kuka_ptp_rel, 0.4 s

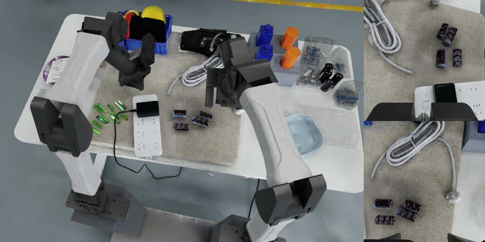R joints 27 101 108 -73 2 16, 324 -76 182, 38 15 -91, 21 -98 -7, 74. L joints 0 107 106 -84 35 72, 352 191 144, 7 -57 -82, -96 -26 10, 0. Camera -59 -45 873, 41 10 -91, 23 -97 0

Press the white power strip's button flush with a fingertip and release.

L: PTP_REL {A1 6.67, A2 -8.21, A3 -4.62, A4 0.46, A5 -2.43, A6 2.41}
L: GRIP(35.9)
